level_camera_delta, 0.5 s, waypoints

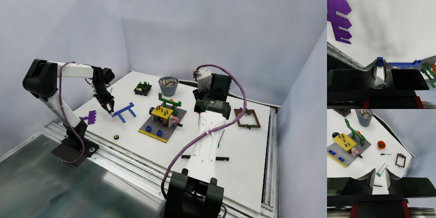R 177 429 555, 3 42 91, 92 -36 14, 33. L -316 621 753, -1 99 15, 79 -8 60, 18. Camera 692, -1 63 77, 100 1 0

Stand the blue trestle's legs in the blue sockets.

R498501499499499500501 L540446521536541499482
